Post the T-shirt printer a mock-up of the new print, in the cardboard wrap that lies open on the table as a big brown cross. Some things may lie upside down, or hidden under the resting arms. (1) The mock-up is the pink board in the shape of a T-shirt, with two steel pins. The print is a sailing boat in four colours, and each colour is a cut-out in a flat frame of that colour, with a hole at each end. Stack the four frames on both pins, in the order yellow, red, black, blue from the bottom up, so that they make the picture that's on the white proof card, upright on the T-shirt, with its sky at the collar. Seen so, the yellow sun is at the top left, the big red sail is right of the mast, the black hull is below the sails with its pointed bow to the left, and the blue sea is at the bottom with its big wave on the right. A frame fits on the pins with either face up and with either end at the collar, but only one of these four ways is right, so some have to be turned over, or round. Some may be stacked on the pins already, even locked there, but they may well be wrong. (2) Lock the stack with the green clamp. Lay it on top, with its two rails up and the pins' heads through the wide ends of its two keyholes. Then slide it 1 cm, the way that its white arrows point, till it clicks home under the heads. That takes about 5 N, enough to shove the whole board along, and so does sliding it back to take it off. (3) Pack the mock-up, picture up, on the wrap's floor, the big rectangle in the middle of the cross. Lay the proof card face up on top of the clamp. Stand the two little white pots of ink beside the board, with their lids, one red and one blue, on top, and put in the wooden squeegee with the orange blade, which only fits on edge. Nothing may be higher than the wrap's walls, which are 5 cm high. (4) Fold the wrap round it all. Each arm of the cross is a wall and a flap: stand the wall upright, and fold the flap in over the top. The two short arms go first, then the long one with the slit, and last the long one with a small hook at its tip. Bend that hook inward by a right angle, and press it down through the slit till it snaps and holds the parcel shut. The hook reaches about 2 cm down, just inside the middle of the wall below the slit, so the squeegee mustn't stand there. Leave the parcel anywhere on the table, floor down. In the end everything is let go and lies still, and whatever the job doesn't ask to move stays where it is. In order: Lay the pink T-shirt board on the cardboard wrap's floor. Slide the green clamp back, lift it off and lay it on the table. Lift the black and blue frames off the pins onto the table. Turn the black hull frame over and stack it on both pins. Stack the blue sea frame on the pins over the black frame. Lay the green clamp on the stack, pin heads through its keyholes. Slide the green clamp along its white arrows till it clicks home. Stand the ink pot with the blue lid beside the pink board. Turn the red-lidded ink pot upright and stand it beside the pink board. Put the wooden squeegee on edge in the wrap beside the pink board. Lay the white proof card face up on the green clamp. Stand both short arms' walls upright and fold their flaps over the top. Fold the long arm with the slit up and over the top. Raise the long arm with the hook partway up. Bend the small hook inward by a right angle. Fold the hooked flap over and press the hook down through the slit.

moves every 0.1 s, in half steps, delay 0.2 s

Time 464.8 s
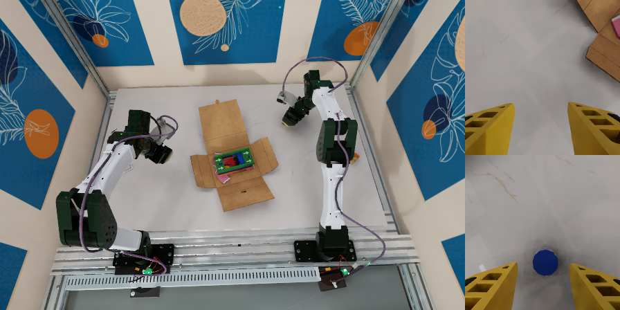C560 R553730428457588523548501588050 L431708376511589544582517445052

R497486502
R497494499
R498500497
R499502494
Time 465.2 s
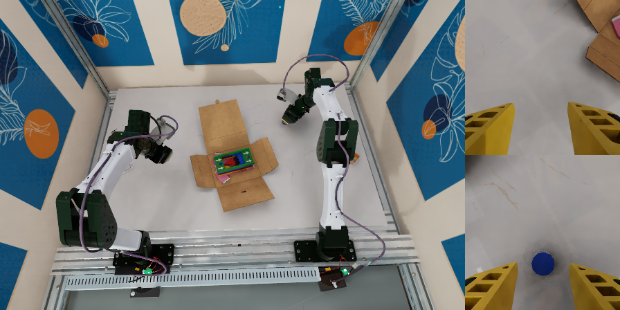C560 R553727429456586525548499588050 L431708376511589544582517445052

R500502496
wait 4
R501518497
R502530496
R504540495
R503542498
R504538502
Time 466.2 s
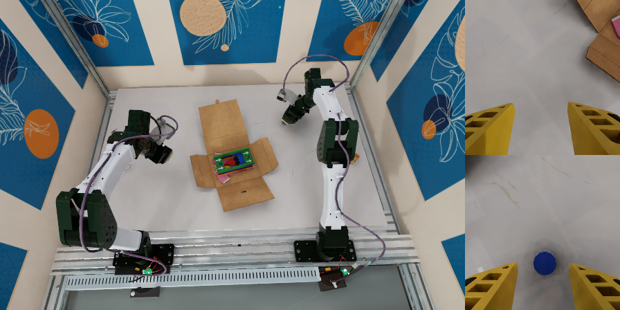C560 R553728427456587523548501588050 L431708376511589544582517445052

R503536505
R503532505
R503530505
R503532505
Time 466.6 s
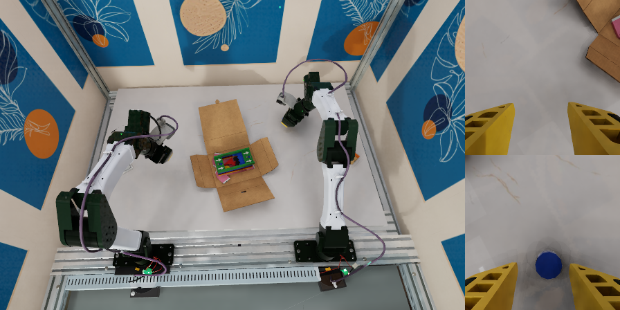C560 R553731427456587523548501588050 L431708376511589544582517445052

R504538502
R504538502
R503536501
R503532501
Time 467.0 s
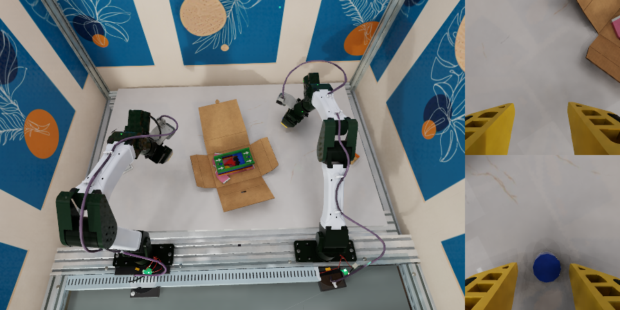C560 R553733428456586524548500588050 L431708376511589545582517445052

R504530500
R504528500
R503530498
R503530498
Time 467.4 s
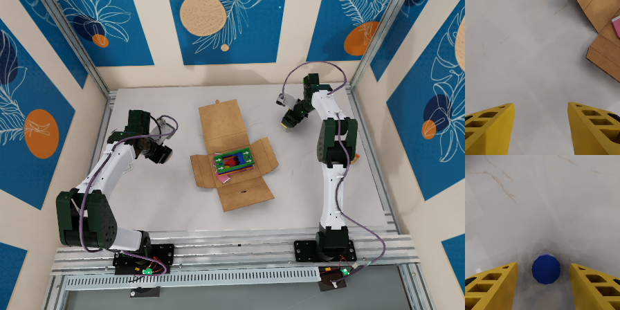C560 R553733428456586524548499588050 L431708376511589545582517445052

R503526498
R503516501
R504514502
R503514501
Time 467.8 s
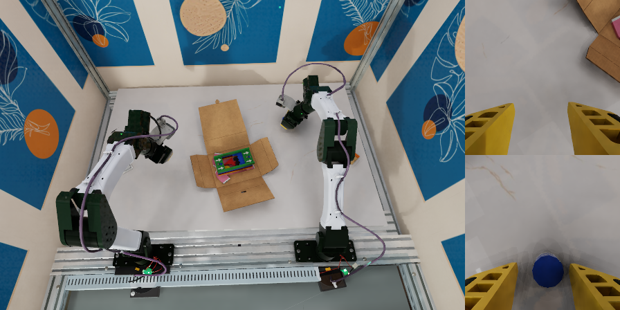C560 R553735428456586525547499588050 L431708376511589545582517445052

R503514498
R502514496
R501514497
R500512496
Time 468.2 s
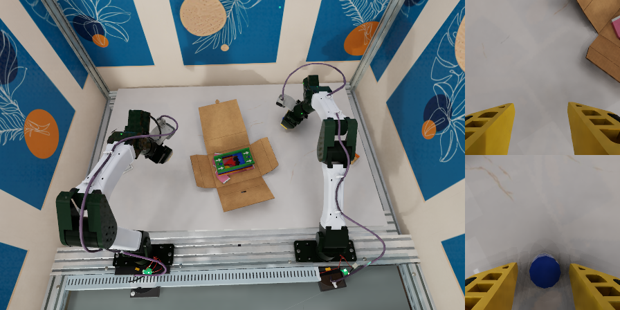C560 R553735428456586525547498588050 L431708376511589545582517445052

R500512496
R500512496
R500512496
R501510497
R499504498
hold
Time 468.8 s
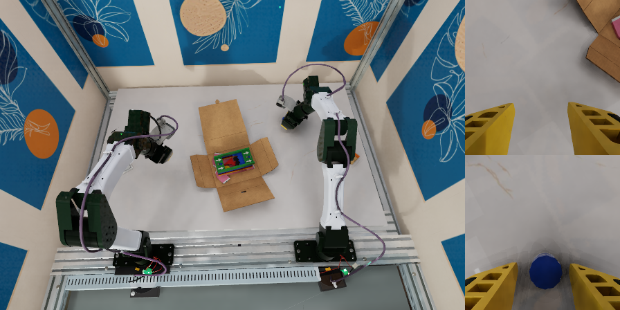C560 R553736428456586524547499588050 L431708376511589545582517445052

hold
hold
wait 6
R500496500502500499468
R500498500502500499468
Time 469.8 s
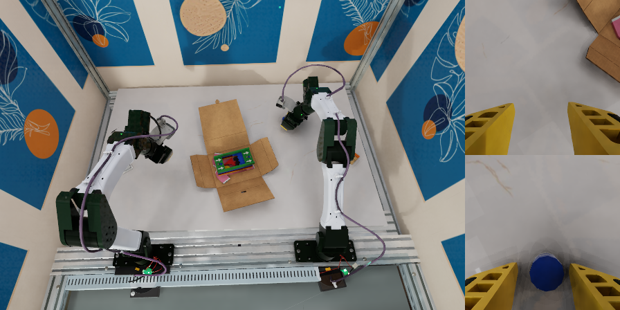C560 R553737428456587524547500588050 L431708376511589545582517445052

R500498500502500499485
R500498500502500499489
R500496500502500499489
R500498500502500499489
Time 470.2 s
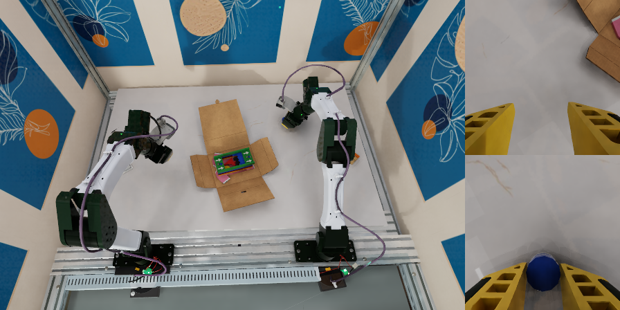C560 R553737428456587524547500588030 L431708376511589545582517445052

hold
hold
hold
hold
R500450500
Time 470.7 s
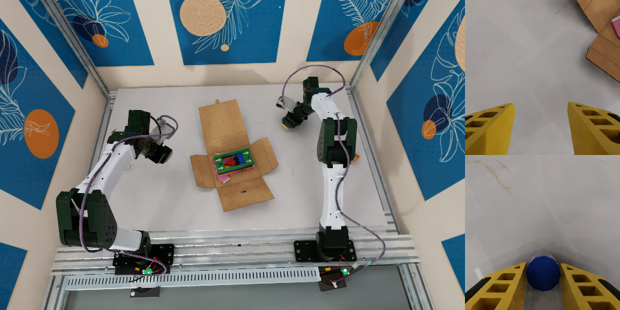C560 R553737428456586524547499588030 L431708376511589545582517445052

R502404499
R479390489502502499490
R455394476501504497490
R440414460498506497490
R440434460496506498490
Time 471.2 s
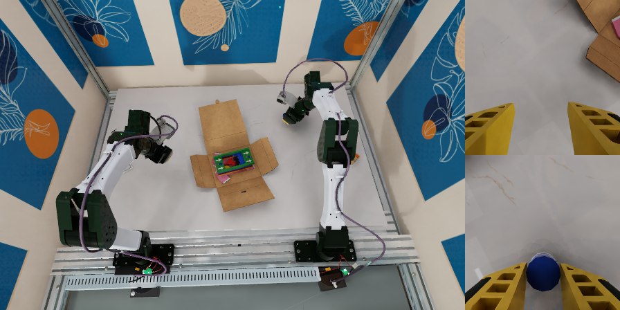C560 R553727428457586526548498588030 L431708376511589545582517445052

R438442456496508498490
R446444454496512498490
R445440449496514498490
R456440471502512499490
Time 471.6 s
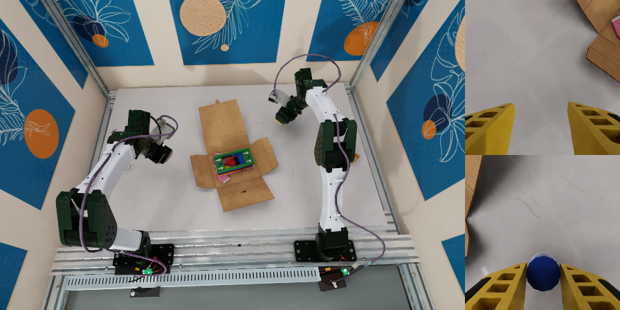C560 R543722420458588522548501588030 L431708376511589545582517445052

R455438469506512499490
R455444462506516499490
R449444447506516499490
R456444471509512499490
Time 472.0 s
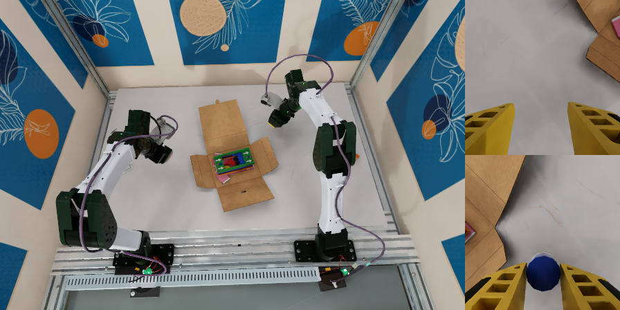C560 R536718412461590521551502586030 L431708376511589545582517445052

R456442471511514503490
R460450466511516503490
R457456446507518500490
R463452467510514501490
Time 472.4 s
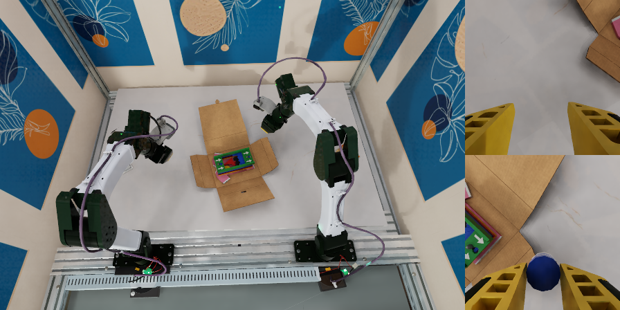C560 R529715403462590522554502584030 L431708376511589545582517445052

R463452467514514503490
R469460461514518503490
R466466441511518503490
R468460463512514504490
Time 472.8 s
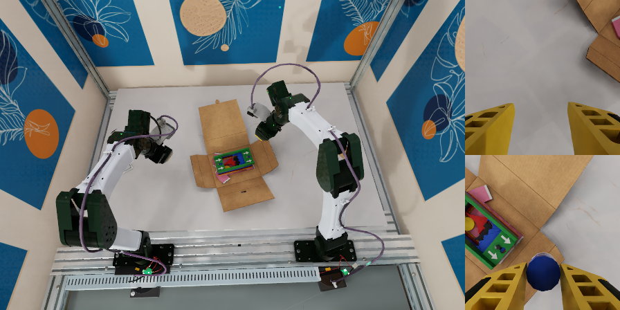C560 R524712395464590523557502582030 L431708376511589545582517445052

R470462467514516508490
R477470463514520508490
R475478440511520507490
R474470462514516508490
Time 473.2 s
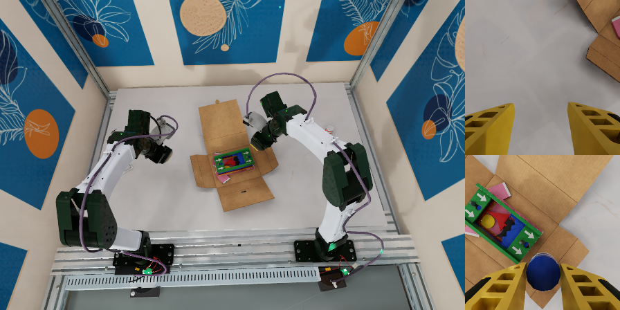C560 R520712382465590526561501579030 L431708376511589545582517445052

R477472467515516509490
R483482466516520511490
R484492451514520510490
R482484467514516510490
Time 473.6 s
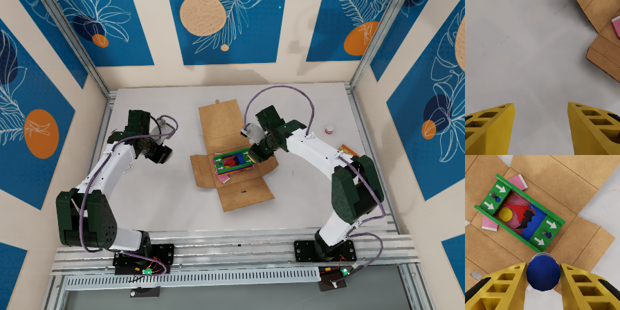C560 R517714371465590528565501576030 L431708376511589545582517445052

R483488499515514509490
R487498520515512509490
R490510522513510506490
R489508521511508507490
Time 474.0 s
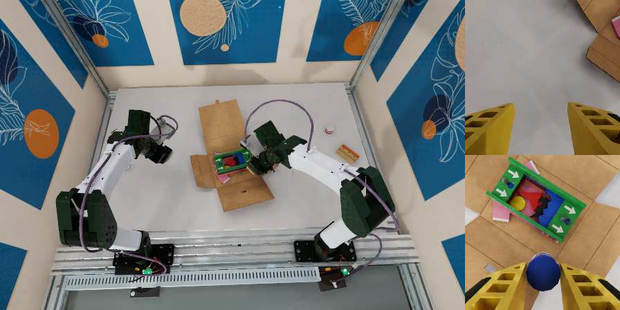C560 R516717364465589530567502574030 L431708376511589545582517445052

R486502523511506507490
R485500521511506507490
R487502520510506505490
R488504519509504504490
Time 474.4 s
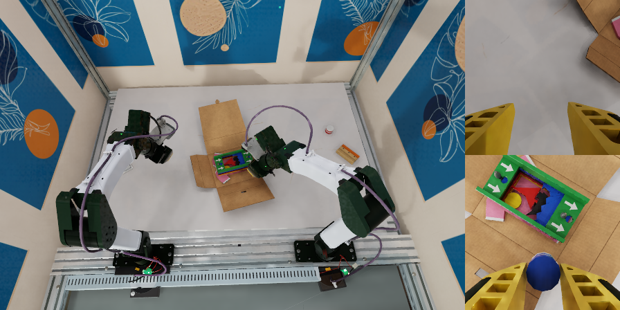C560 R516721364464588532568501573030 L431708376511589545582517445052

R487506517508504502490
R485506518507504503490
R487504517507504503490
R487498517507504503490
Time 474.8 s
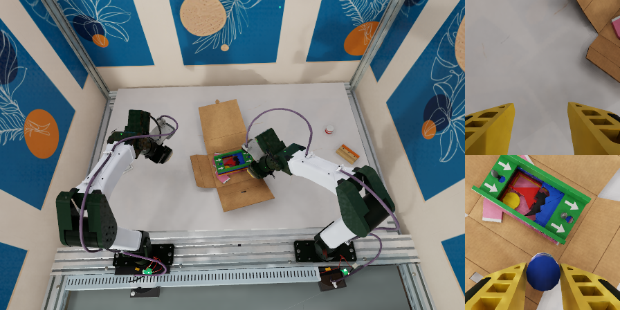C560 R516723364464587533569501573030 L431708376511589545582517445052

R489494516507504503490
R489492516507504503490
R488494515506504501490
R490494514506504501490
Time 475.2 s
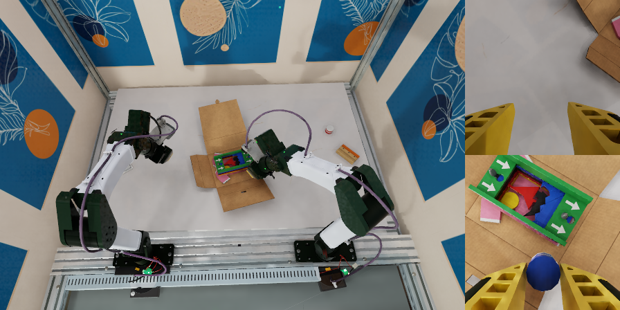C560 R516723364464587533569501573030 L431708376511589545582517445052

R491494512
R493492511
R495492510
R495492508
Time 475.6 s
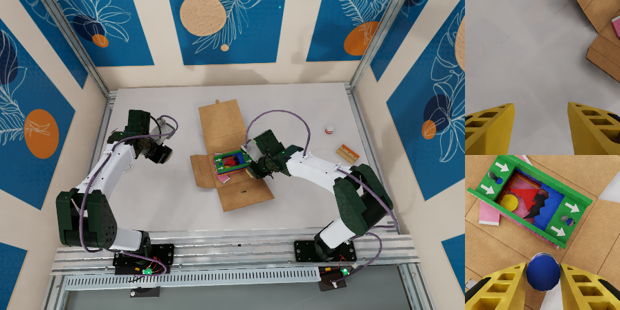C560 R515724365464586535570500572030 L431708376511589545582517445052

R494492506
R496490505
R496490505
R496492505
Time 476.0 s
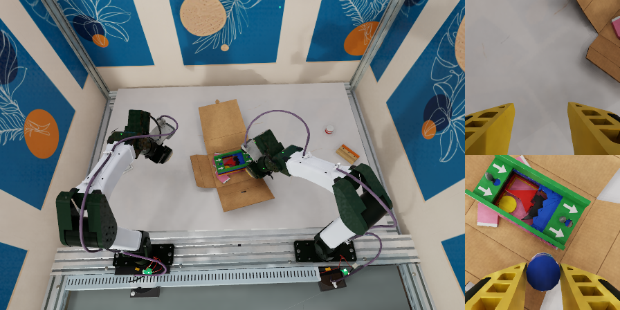C560 R515724366464586535570500571030 L431708376511589545582517445052

R498494504
hold
hold
hold
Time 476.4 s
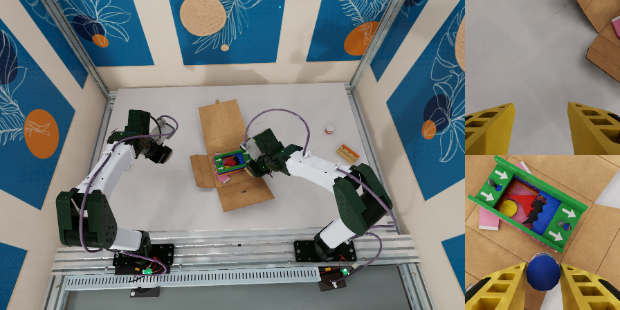C560 R515722367464586536570499571030 L431708376511589545582517445052

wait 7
R501512494
R502522492498502501490
R502538492
R503552489
R506560487
R504554488
R500542493
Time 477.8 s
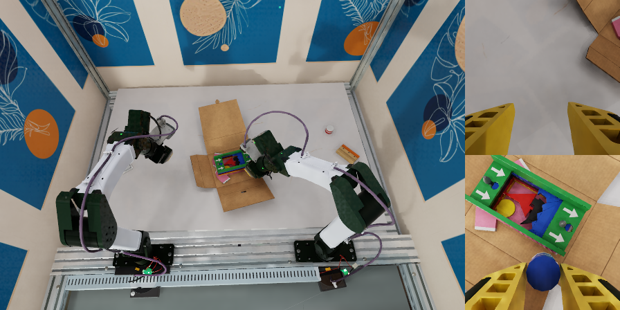C560 R515727366464586536570500571030 L431708376511589545582517445052

R499528494
R500528493
R503530489
R506536487
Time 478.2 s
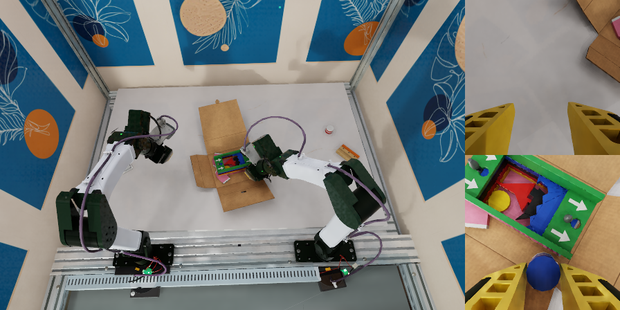C560 R514731367463586537570500571030 L431708376511589545582517445052

R506536487
R504534488
R504528488
R506524487
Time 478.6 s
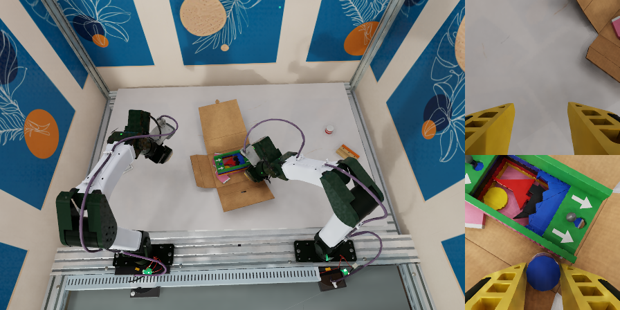C560 R514734367463586537570500571030 L431708376511589545582517445052

R506520487
R506518487
R508518486
R508520486
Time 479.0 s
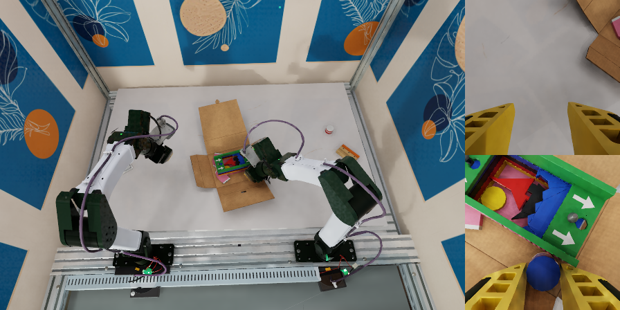C560 R514734367463585537570499571030 L431708376511589545582517445052

R506516487
R503508493
R501504494
R501504494
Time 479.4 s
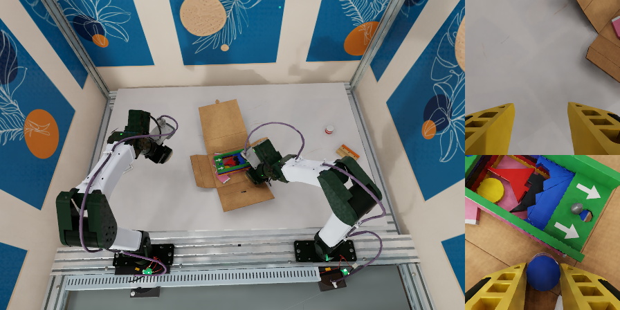C560 R515736366463586537571500571030 L431708376511589545582517445052

R501504494
R503504493
R504504495
R504504495
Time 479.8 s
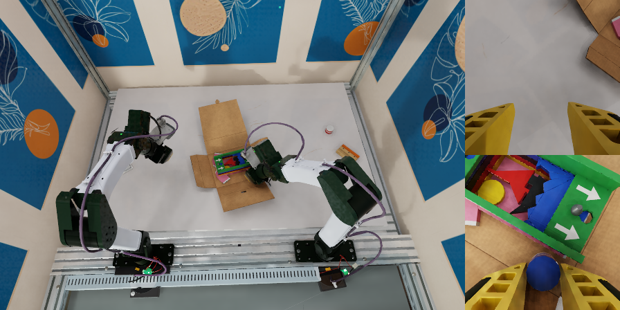C560 R515736366463585537571500571030 L431708376511589545582517445052

R504504495
R504504495
R504504495
R504504495
R504504495498500497514
R504504495498500497511
R502502496499500498507
R497494507
R496494509
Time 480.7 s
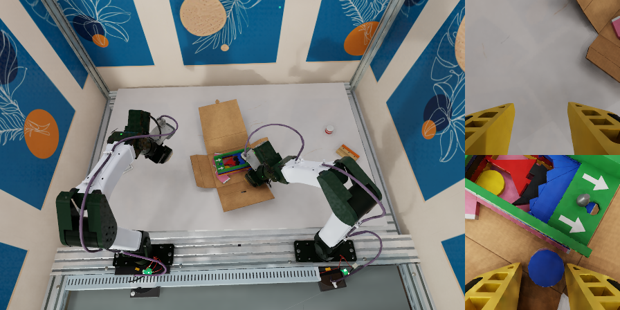C560 R515737364464586535571500571041 L431708376511589545582517445052

R497492507
R497470507
R497446507
R495424508
R493402511
R491392515508500505500
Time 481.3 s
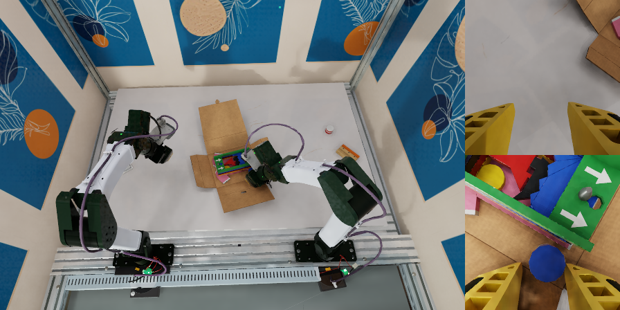C560 R516737363465588534571501571041 L431708376511589545582517445052

R493394511505500504500
R514420531504508502500
R534444554504514502500
R548460574504520502500
